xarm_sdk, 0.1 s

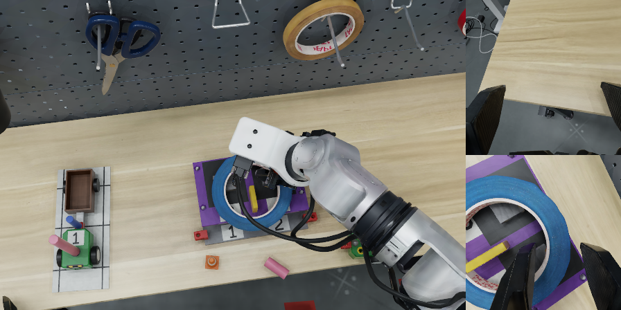R 353 -16 82, 35 35 -87, 88 -44 18, 36. L 183 411 44, 69 41 -59, 27 -91 -31, 82. Camera 107 55 787, 35 -3 -94, -10 -100 0
right.set_servo_cartesian([352.8, -16.0, 82.5, 168.6, -27.5, 68.7])
right.set_gripper_position(377)
left.set_servo_cartesian([182.9, 410.8, 43.9, -152.1, -47.8, -5.1])
left.set_gripper_position(850)

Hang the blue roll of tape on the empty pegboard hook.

right.set_servo_cartesian([354.7, -15.9, 76.8, 168.6, -27.6, 68.5])
right.set_gripper_position(378)
